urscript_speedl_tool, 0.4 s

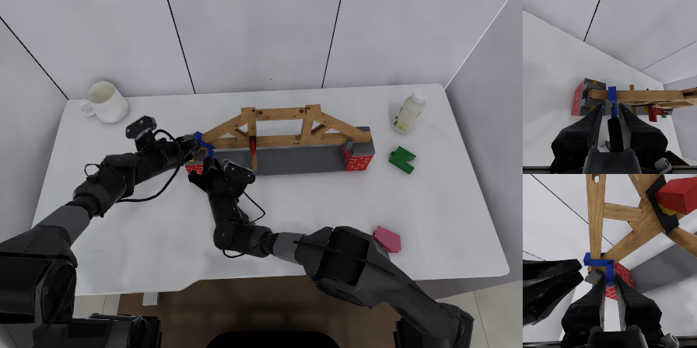R -135 715 383, -31 25 92, 70 72 4, 14. L -180 670 403, 41 64 65, 82 -57 5, 26. Camera 834, -2 90 44, 100 2 0

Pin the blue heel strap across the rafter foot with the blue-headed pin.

speedl(in_tool([0.010, 0.001, 0.017, 0.00, 0.00, 0.00]), a=5) # right
rq_move(255) # right
speedl(in_tool([-0.001, 0.000, 0.002, 0.00, 0.00, -0.01]), a=5) # left
rq_move(187) # left
